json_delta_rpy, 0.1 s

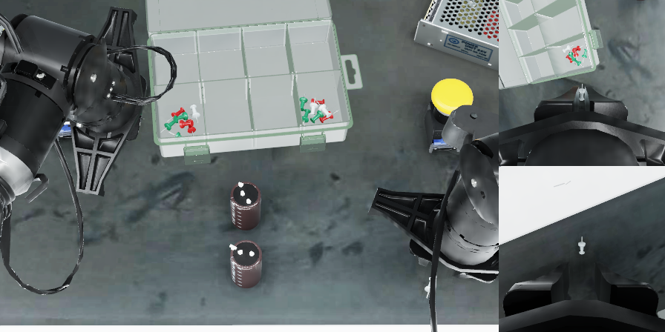R 350 -183 38, 12 4 -99, 37 93 8, 26. L 482 108 78, 38 -13 -92, -90 18 -40, 7. Camera 0 1 853, 48 -1 -88, -1 -100 0

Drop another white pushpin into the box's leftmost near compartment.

{"right": {"position": {"x": -0.7, "y": 0.1, "z": -7.1}, "rotation": {"roll": -0.4, "pitch": 1.2, "yaw": -0.1}, "grip": 0.31}, "left": {"position": {"x": 9.9, "y": -13.8, "z": -2.5}, "rotation": {"roll": -1.2, "pitch": -0.8, "yaw": 0.6}, "grip": 0.00}}
